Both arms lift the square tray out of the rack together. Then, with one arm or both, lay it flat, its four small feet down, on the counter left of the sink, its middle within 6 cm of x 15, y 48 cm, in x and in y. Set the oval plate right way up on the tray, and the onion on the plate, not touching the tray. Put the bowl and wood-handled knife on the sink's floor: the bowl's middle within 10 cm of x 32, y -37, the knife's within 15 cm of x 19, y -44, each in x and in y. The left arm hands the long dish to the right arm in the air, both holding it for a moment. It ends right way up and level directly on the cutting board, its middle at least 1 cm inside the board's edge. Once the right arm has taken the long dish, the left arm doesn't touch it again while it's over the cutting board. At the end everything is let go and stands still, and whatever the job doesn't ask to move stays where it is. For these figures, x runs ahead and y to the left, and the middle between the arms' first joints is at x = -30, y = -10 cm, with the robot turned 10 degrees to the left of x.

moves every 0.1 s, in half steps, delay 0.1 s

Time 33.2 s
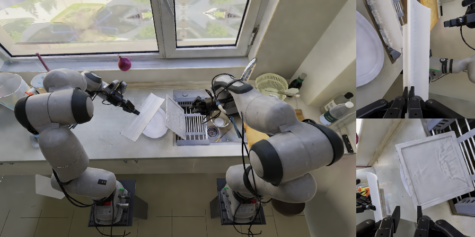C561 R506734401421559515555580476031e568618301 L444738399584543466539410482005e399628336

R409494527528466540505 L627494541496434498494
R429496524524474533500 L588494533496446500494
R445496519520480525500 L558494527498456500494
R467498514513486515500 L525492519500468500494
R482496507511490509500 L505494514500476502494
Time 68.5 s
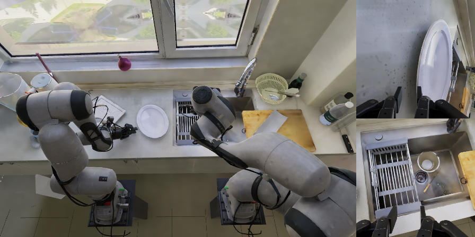C561 R528719382514594531598491481040e583625265 L423785395569559542550419530028e396632342

L509504510
L506506508
L504506504
L511506509
L519502515
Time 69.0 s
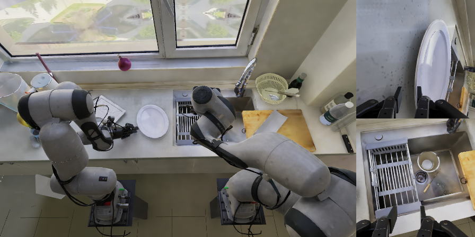C561 R528719382514594531598491481040e583625265 L425786396571557542549418530028e396633344

L531500520
L539498524
L535500520
L529502514
L514504507
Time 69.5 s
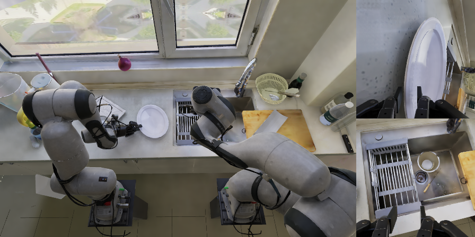C561 R528719382514594531598491481040e583625265 L432785401572555543547416528028e398634345

L502504502496500506500
L496504500496500506472
L494502498496500504472
L496500498496500504475
L496500498496500504484
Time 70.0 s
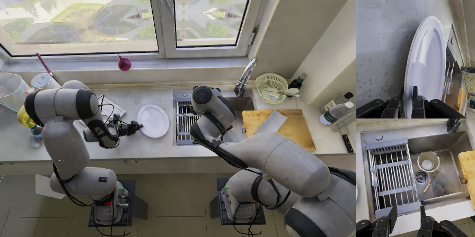C561 R528719382514594531598491481040e583625265 L433786401572555543548417528014e399634346

L496500498496500504486
L496500498496500504486
L496500496496500504486
L496500496
L496502496
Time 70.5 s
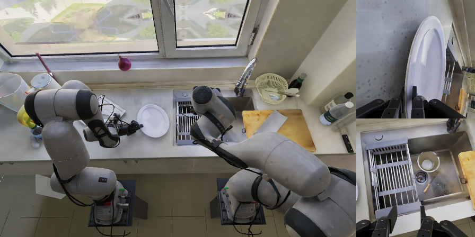C561 R528719382514594531598491481040e583625265 L433786402571557542549418529014e399634345

L496504494
L496504494
L496484494502500496490
L496464494504500492490
L496432494507500486490
L498402494513500479490
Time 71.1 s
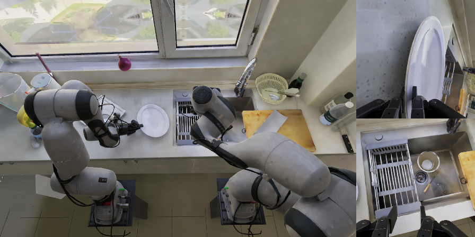C561 R528719382515594532598491481040e583625265 L433784402571557542549418529013e399632343

L498376494516500471490
L500360492520500467489
L501372490518500469492
L510376495518498469492
L518396499516500473492
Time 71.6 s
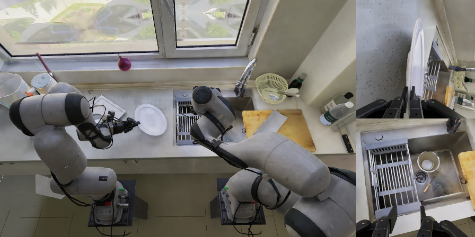C561 R528719382515594532598491481040e583625265 L430772401575549545542413525008e396628336

L520414501515500477492
L520430501513502481492
L518438503511502481492
L516442505511502481492
L516442505511502481492
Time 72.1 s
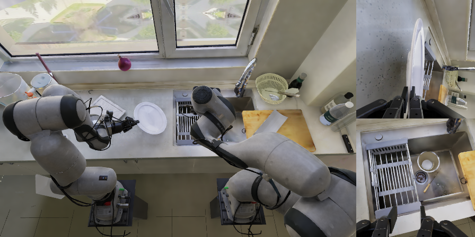C561 R528719382515594532598491481040e583625265 L431767400577545546538411523008e395625331

L514446505509500483492
L512456503507500488492
L510470501506500492492
L508484502
L504496502
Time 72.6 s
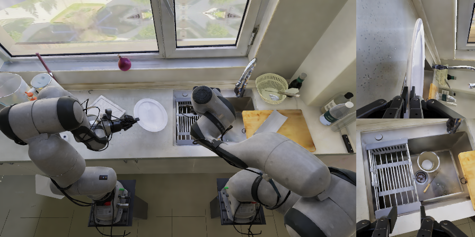C561 R528719382515594532598491481040e583625265 L432760401580537547532407519008e394624328

L502504502
L500506502
L500508502
L500508502
L500508502
L500508502
L500506502
L500506502
L500504504
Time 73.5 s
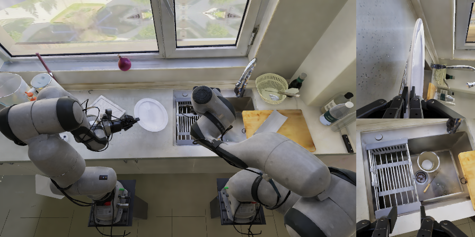C561 R528719382515594532598491481040e583625265 L432760400580537547532407520008e394624328

L500502506
L498500506
L500500506
L500500504
hold
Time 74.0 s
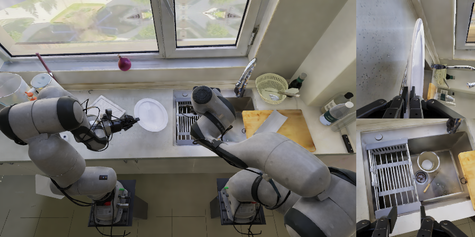C561 R528719382515594532598491481040e583625265 L432760401580537547532407520008e394624328

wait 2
L480500501
L460500504
L412500507
L370502508
L338504512498492500492
L322508512498486498492
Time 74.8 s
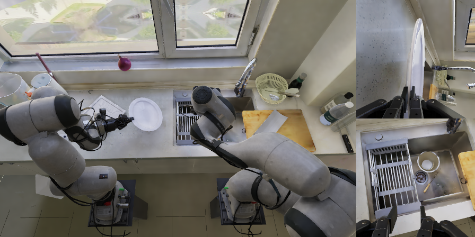C561 R528719382515594532598491481040e583625265 L417760402579537548533407519008e389625330

L325510514498480498492
L328512512498478498492
L333514514496476498492
L333514514496474496492
L331514514496474496492
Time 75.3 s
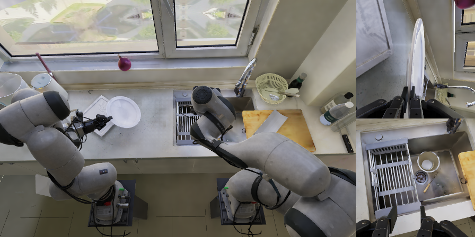C561 R528719382515594532598491481040e583625265 L383762406569538561529407523008e379629333

L330514512496474496492
L340516511496476496492
L350516511498478496492
L384524509498484496492
L410530507498488496492
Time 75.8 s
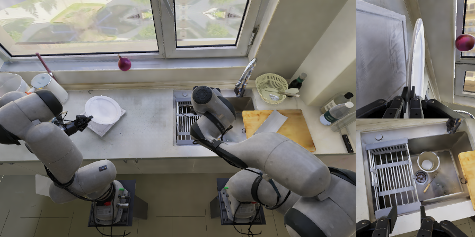C561 R528719382515594532598491481040e583625265 L353764408558537572525407528008e370634337

L448542507498492496492
L474550508498496496492
L488548509
L495542510
L497526510
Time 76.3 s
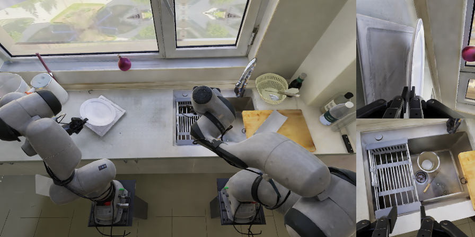C561 R528719382515594532598491481040e583625265 L347772407557538573523408531008e365640342

L496512508
L494502508
L494498506
L494504504498496506514
L494512502493496510505
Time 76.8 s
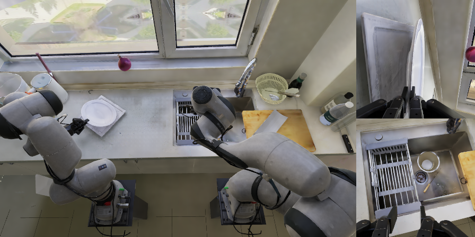C561 R528719382515594532598491481040e583625265 L346774408557539572522408531008e364642344

L494522498487498515512
L494534496479498519500
L498538494475498521511
L502540492473498520505
L506530492479498513500
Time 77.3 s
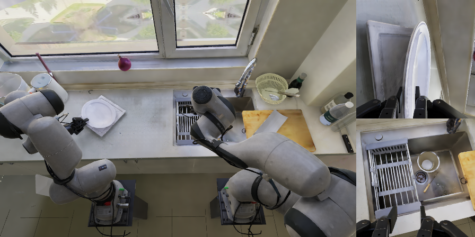C561 R528719382515594532598491481040e583625265 L345777409554547570530412537026e366641344

L505522488483496509500
L505516486486496507500
L503514484488496505500
L503514484488496505500
L503514484488496505500
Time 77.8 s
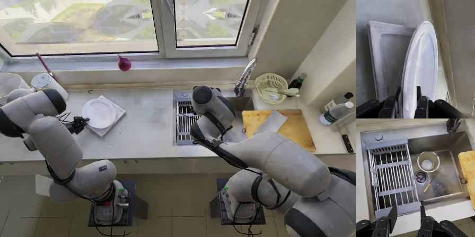C561 R528719382515594532598491481040e583625265 L345778409553551568532414540026e368640344

L503510486490496505500
L503506490494498502500
L502502494
hold
hold
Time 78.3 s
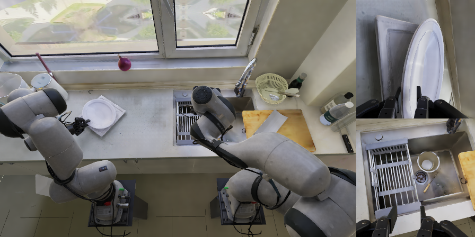C561 R528719382515594532598491481040e583625265 L346779408551554567532416544026e369639343

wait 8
L485498487
L474496471
L470476462
L467454458
L478410471502504502500
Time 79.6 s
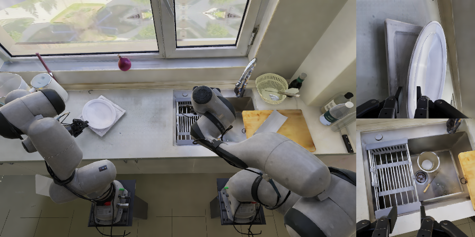C561 R528719382515594532598491481040e583625265 L342778404550555567533417545026e369637340

L491374483504504502500
L519366509509512512500
L540376528511520519500
L568402558514532535500
L585424581515540547500
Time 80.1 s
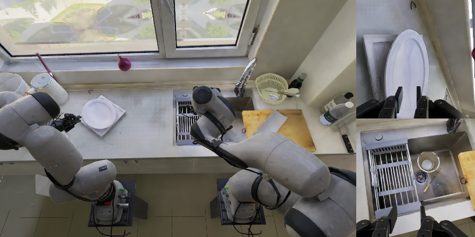C561 R528719382515594532598491481040e583625265 L341758407551556566544418536026e375628329

L596438599519548555500
L598446604522552561500
L595452609524554563500
L587454615524554563500
L586460627524554563514
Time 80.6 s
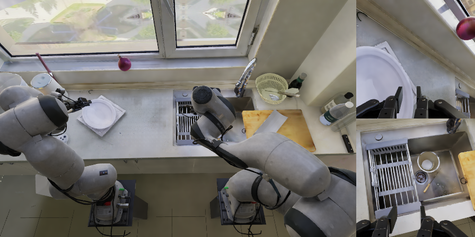C561 R528719382515594532598491481040e583625265 L360746429547566559577437509026e386623324

L586468637524554563514
L589482645524552561526
L591496653522550559517
L589514657519548557532
L586526663517546555525
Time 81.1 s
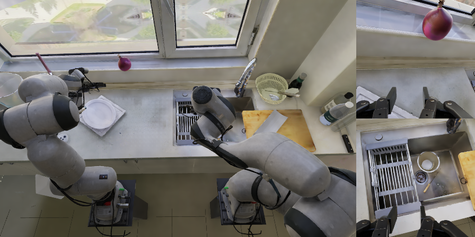C561 R528719382515594532598491481040e583625265 L380737455539573556592470475055e393625329

L575532654515542547529
L565534642513538543520
L543534614510530533517
L529530588508522528508
L511526555505514518505
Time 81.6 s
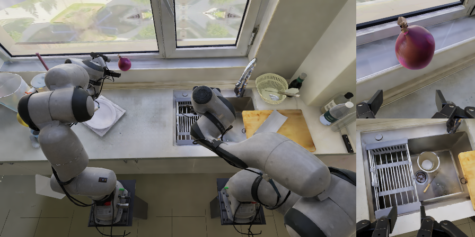C561 R528719382515594532598491481040e583625265 L394739477533577555589495455089e398631342

L502522534503510512500
L497520518500508508500
L497518510500506506500
L496518506500506506500
L496518506500506506500
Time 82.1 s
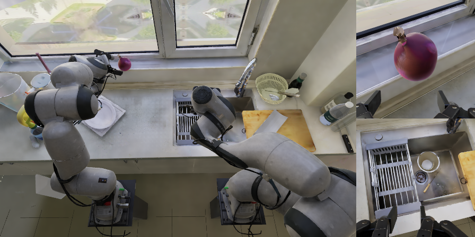C561 R528719382515594532598491481040e583625265 L394739481531577556588498453089e399634346

L496518506500504504500
L496514506
L498508504
hold
hold
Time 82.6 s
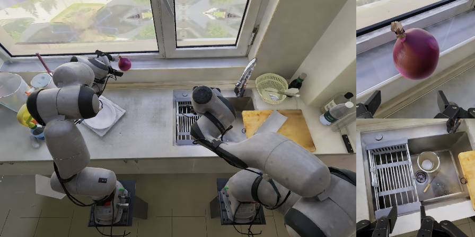C561 R528719382515594532598491481040e583625265 L394742482531578555587500451089e399635347

L500496498
L500496498
L500496496
L500496496
L502498496
L502498496
L502498496
L502498496
L510496505
L519496515
L532496528
L544498539
L545502541
